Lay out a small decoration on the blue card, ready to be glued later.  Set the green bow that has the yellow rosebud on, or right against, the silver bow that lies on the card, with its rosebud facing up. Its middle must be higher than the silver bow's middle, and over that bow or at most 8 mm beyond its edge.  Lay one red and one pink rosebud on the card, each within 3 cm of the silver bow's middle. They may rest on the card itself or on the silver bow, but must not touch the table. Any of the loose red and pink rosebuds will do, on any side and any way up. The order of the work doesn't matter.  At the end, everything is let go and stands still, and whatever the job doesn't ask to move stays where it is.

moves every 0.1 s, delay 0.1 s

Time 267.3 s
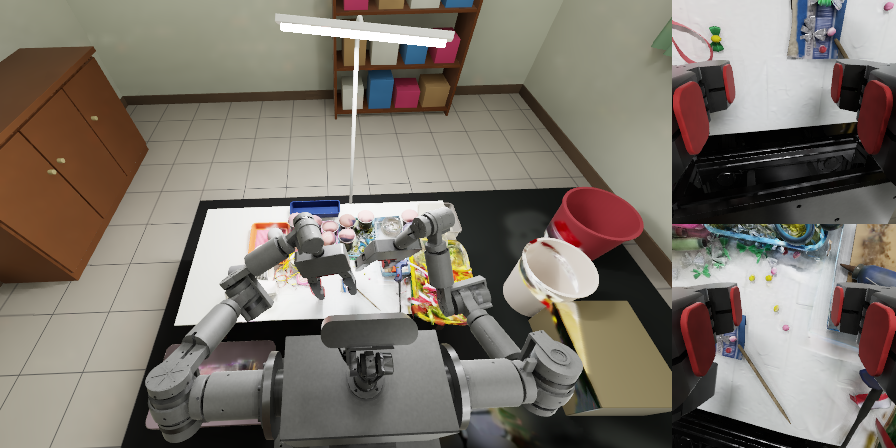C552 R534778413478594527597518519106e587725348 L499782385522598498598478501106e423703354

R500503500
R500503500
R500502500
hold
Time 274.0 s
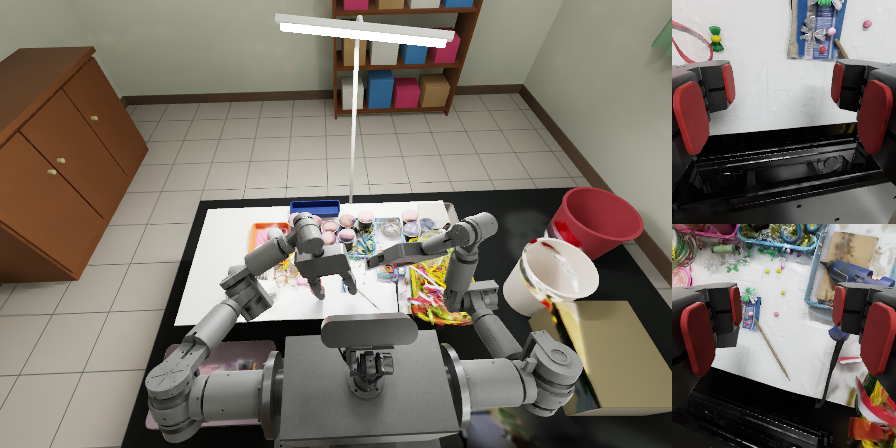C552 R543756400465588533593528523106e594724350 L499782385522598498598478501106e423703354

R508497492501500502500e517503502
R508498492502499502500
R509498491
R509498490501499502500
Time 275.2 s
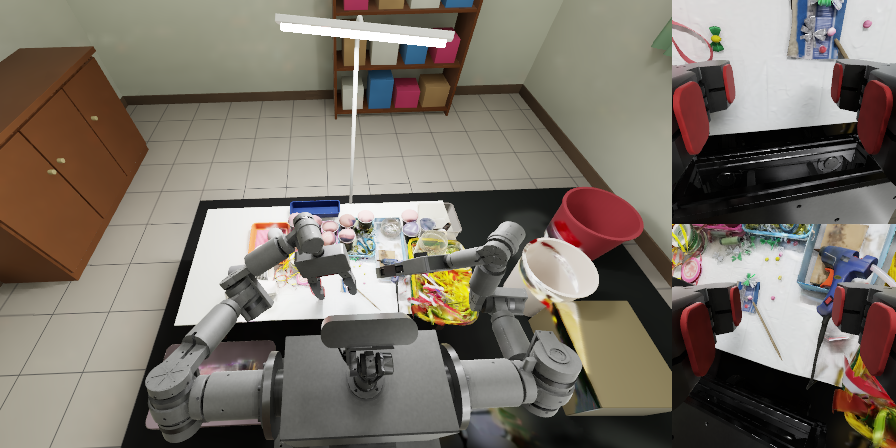C552 R552754391458584535590533527106e614727351 L499782385522598498598478501106e423703354

R504499496e519499499
R504499496501500501500
R503499497
R503500497
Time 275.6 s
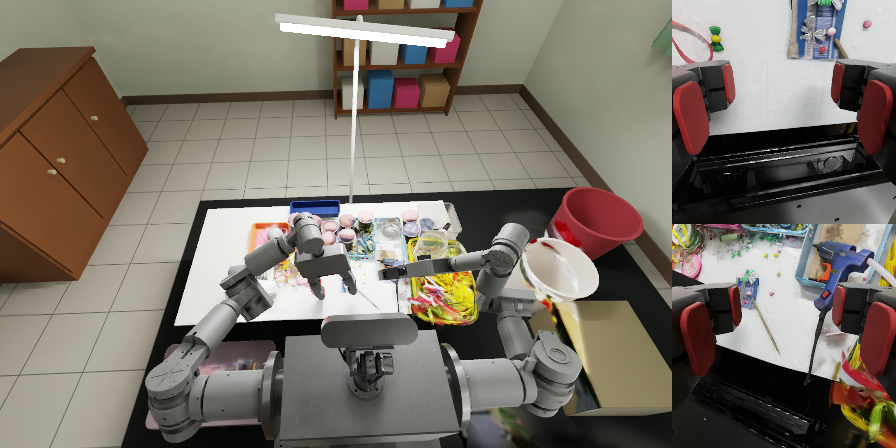C552 R554754390457583536590534527106e620727351 L499782385522598498598478501106e423703354

R502500498e519497499
R502500498500499501500e523497499
R503499498
R502500498
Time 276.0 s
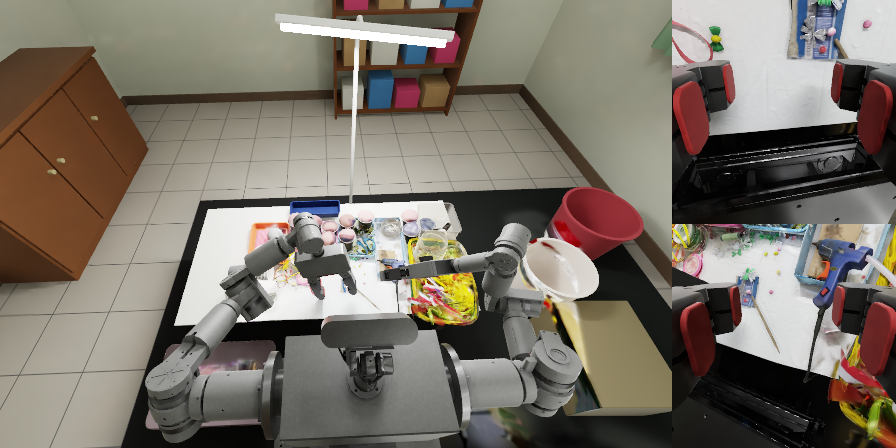C552 R556754389457583535590535527106e625726351 L499782385522598498598478501106e423703354

R501500498
R502500499e517497498
R502500498501500501500e520496498
R502499498
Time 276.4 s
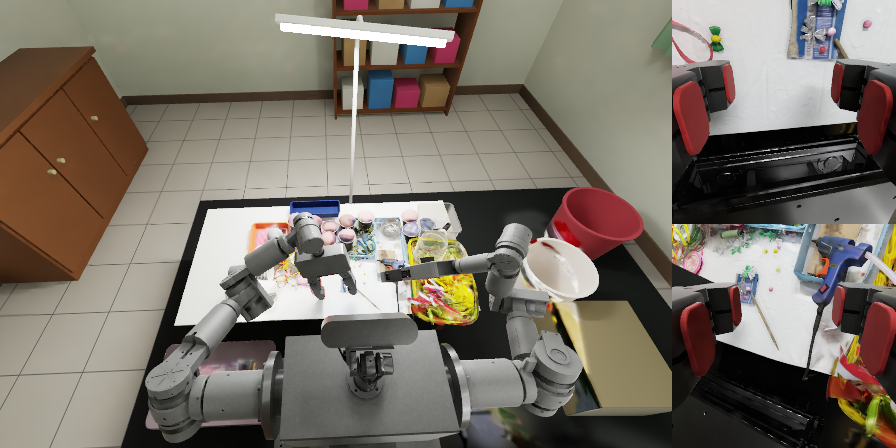C552 R556754388456582536589535528106e628726351 L499782385522598498598478501106e423703354

R502499498
R502500499
R502500499e512497498
R501499498e514496498
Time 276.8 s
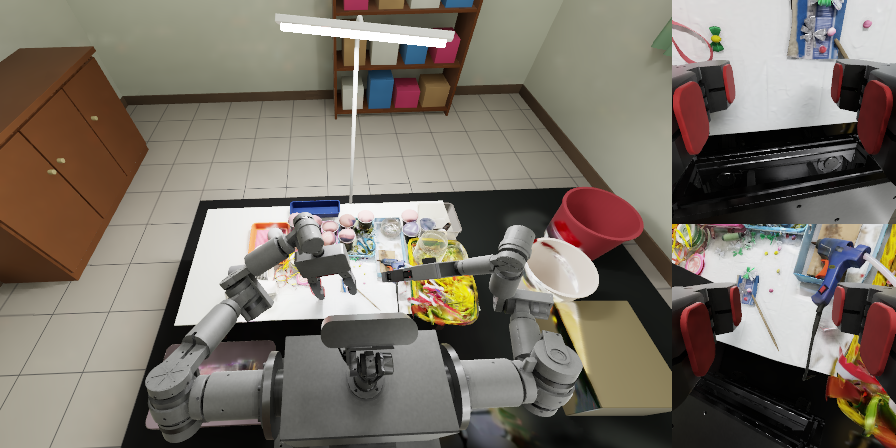C552 R557754387456582536589536528106e631726350 L499782385522598498598478501106e423703354

R502499498
hold
hold
Re505501497
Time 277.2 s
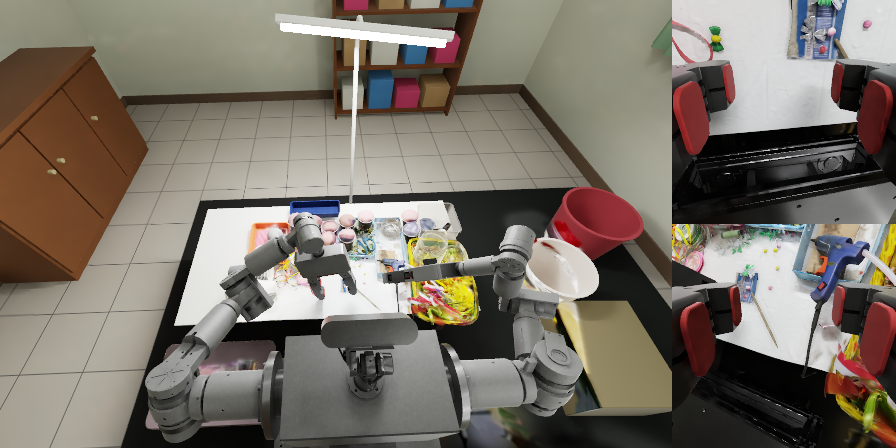C552 R557754386456582536589536528106e634725350 L499782385522598498598478501106e423703354

Re505501497
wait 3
L501501500
L501502500
L501502500
L501502500
L501502500
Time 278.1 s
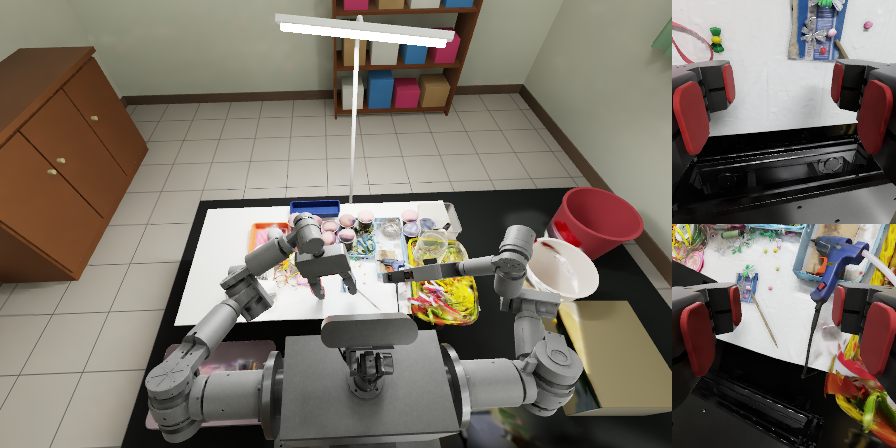C552 R557754387456582536589536528106e635724350 L499782385521598498598479501106e423703354

L501503500
L501503500
L501502500
L501502501
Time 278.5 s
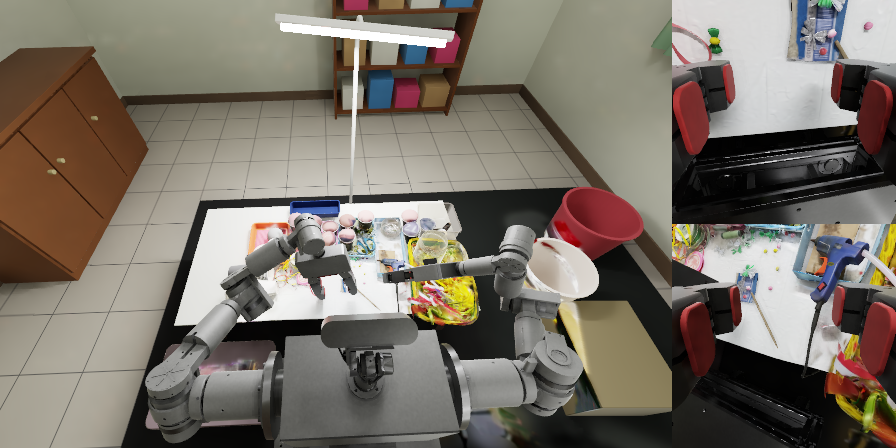C552 R557754387456582536589536528106e635724350 L499783386521598498598479501106e424703354

L501503501
L501503500
L501502500
hold
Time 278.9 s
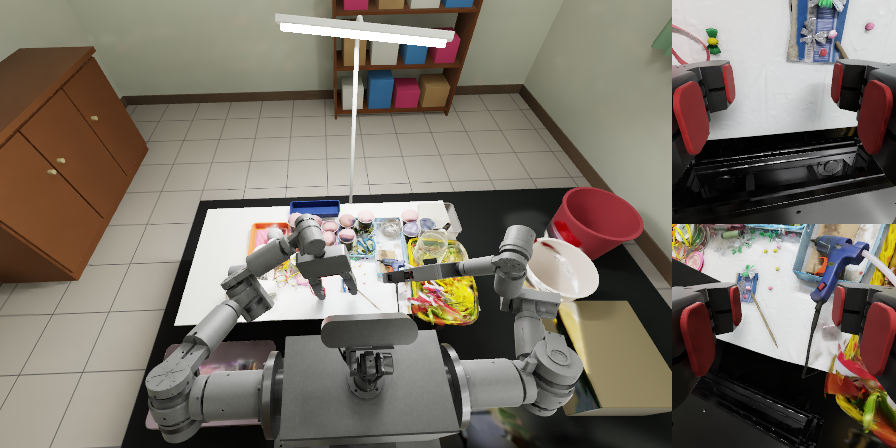C552 R557754387456582536589536528106e635724350 L499784386521598498598479502106e424703354

L500502500
L500503500
L500503500
L501502500
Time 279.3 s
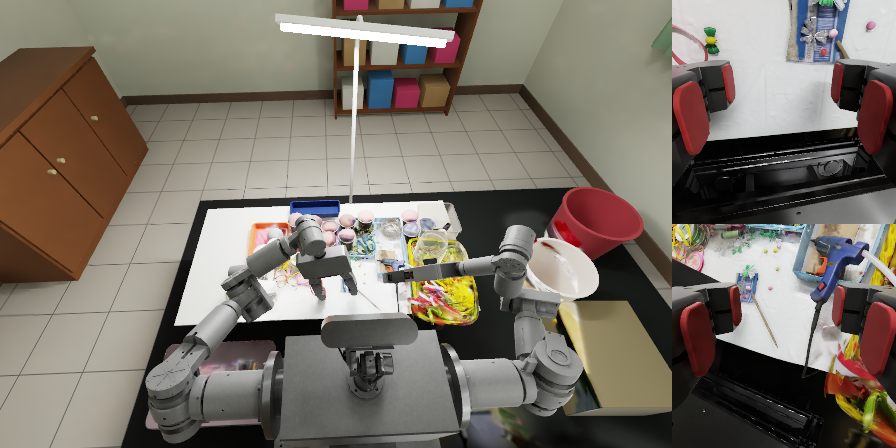C552 R557754387456582536589536528106e635724350 L499785386521598498598479502106e424704354

L500502500
L500503500
L500503501
L500503501
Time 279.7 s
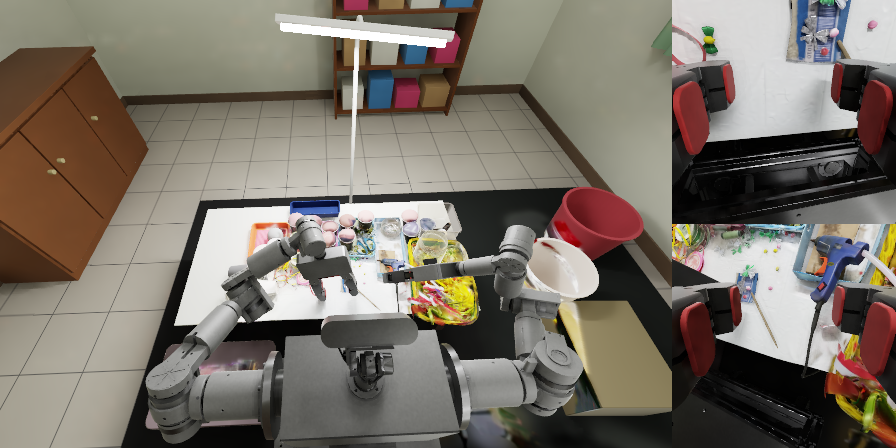C552 R557754387456582536589536528106e635724350 L500785386522598498598478501106e424704354

L500503500
hold
hold
L500501500e504504498
